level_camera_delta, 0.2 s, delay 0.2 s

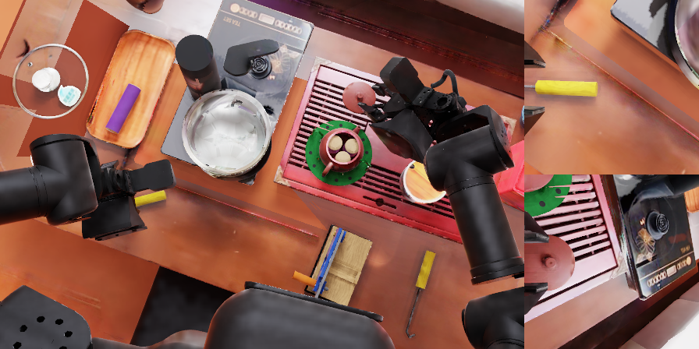R 219 1158 335, -50 77 40, 63 0 78, 38. L -264 1192 138, 10 99 3, 24 0 -97, 39. Camera 1252, 0 99 16, 100 0 0

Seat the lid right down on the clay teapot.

R479513514500500500499 L500500500500500500501
